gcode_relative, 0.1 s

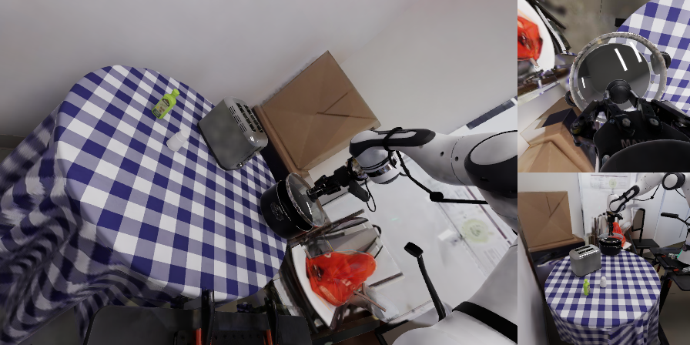R 588 -352 200, -1 0 -100, -9 100 1, 47. Camera 69 424 512, 64 -62 -45, -14 -67 73

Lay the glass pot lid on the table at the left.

G91 G1 X0.2 Y0.4 Z-0.3 A0.0 B0.0 C0.0 S6.1
